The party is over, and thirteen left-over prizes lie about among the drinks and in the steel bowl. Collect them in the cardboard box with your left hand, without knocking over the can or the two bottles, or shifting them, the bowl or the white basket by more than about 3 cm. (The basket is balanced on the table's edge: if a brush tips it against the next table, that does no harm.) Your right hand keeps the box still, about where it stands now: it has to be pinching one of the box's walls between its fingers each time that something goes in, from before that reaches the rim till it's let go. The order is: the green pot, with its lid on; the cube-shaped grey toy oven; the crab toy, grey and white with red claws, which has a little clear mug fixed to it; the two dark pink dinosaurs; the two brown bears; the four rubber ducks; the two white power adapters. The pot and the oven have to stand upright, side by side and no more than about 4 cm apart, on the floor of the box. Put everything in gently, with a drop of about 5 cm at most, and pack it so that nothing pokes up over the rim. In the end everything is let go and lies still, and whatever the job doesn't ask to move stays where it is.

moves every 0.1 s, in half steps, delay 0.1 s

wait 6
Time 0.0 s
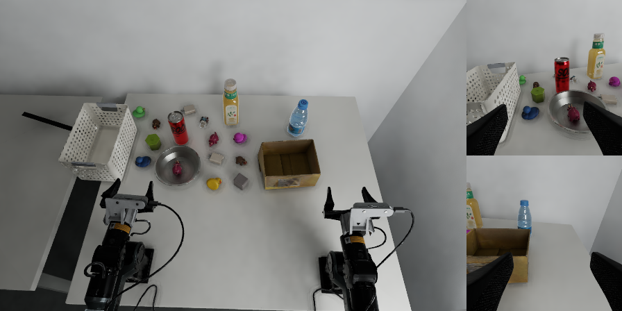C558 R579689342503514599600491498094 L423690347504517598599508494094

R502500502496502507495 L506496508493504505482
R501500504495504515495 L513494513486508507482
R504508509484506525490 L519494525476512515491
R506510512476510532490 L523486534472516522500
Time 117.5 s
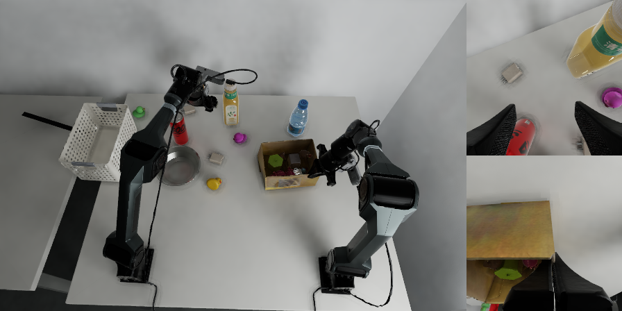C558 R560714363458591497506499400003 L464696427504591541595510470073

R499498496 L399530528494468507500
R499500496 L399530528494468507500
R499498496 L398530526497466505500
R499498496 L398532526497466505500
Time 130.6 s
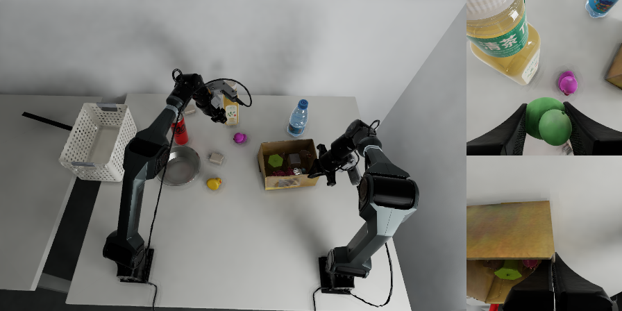C558 R560714363458591497506499400003 L485705419539590519559491420044

R499500496 L597470444504538484490
R499500496 L598468446504538482490
R499498496 L600470447504536482490
R499498496 L598472448504534482490
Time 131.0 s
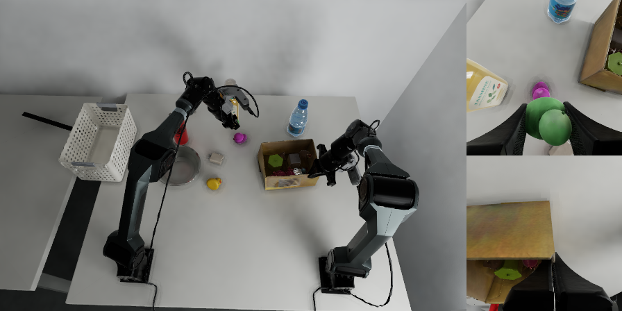C558 R560714363458591497506499400003 L498704411546588511542490410044

R499498496 L576476462504526484490
R499500496 L567482466501522486490
R499500496 L560486471501520486490
R499498496 L560486471501518486490
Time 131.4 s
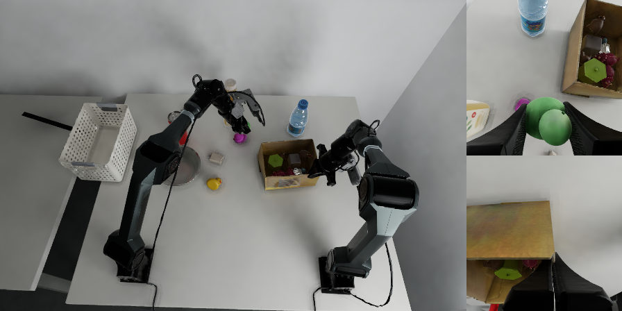C558 R560714363458591497506499400003 L507702406550586507529491405044

R499498496 L558484472501518486490
R499500496 L548484478499514487490
R497500493 L543484481499512487490
R499498496 L539484480499510487490
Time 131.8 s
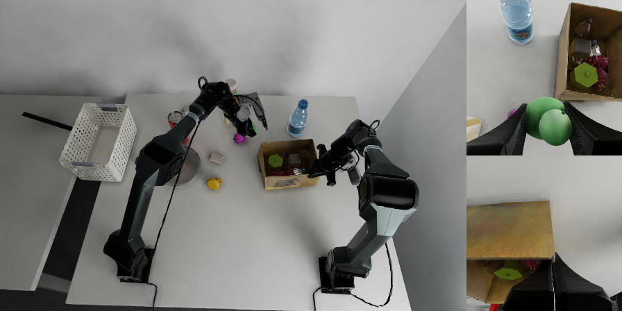C558 R560714363458591497506499400003 L512702403552585505522492403044

R499498496 L540484478499510487490
R499500496 L540486478499510487490
R499498496 L540486478498510489490
R499498496 L539486480498510489490
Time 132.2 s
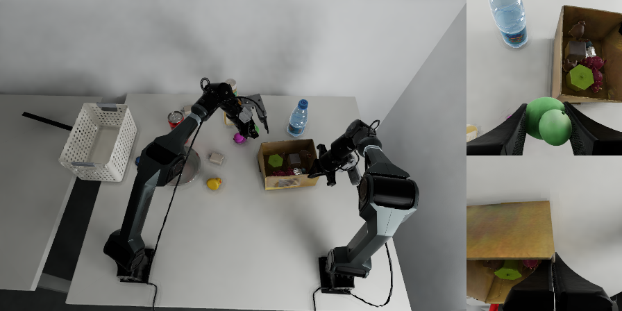C558 R560714363458591497506499400003 L514702401553585503518492402044

R497500495 L535486483498508489490
R499500496 L528486486496506489490
R499498496 L525484487496504489490
R497498495 L525484489496504489490
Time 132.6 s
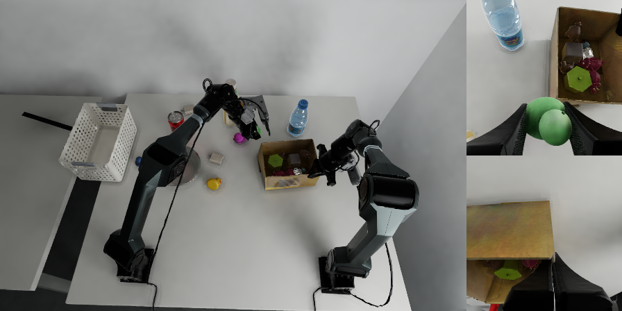C558 R560714363458591497506499400003 L516703401553585502516493402044

R499500496 L523484489496504489490
R499500496 L523484489496504489490
R499498496 L519486490498504491490
R499498496 L514490493499502494490
R499498496 L507496495
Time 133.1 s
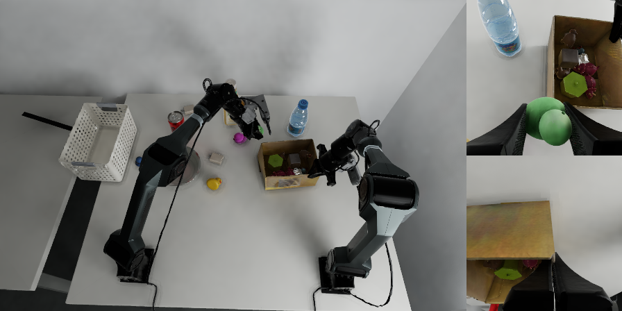C558 R560714363458591497506499400003 L518701400556583501514491401044

R499500496
R497500495
R499498496
R499498496
R497500495
